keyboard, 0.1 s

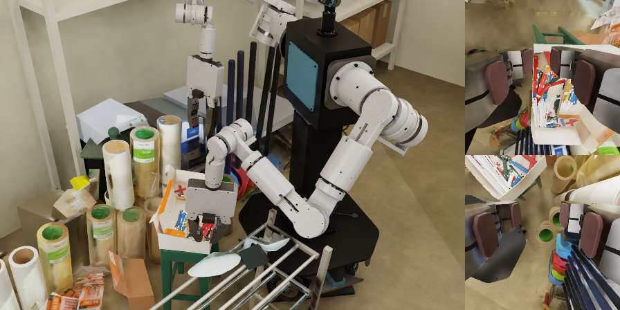R -123 1100 1791, -9 99 -10, -71 1 70, 70. L -89 1253 1335, -10 97 22, -99 -11 7, 38. Camera 1755, 0 56 83, 100 0 0

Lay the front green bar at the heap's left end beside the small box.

L> f1 x4
